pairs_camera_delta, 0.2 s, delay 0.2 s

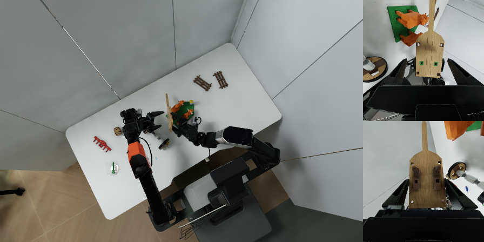R -53 -5 1324, -74 -55 40, -13 70 71, 80. L -109 -8 1321, 80 -28 53, 20 -71 -68, 94. Camera 1462, 0 -22 -98

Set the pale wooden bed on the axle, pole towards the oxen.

R: position x=-10 y=+10 z=-1 rotation rx=-1.5 ry=-1.5 rz=+0.9 grip=-41 | L: position x=+0 y=-4 z=-1 rotation rx=+0.9 ry=+2.7 rz=-0.4 grip=+1
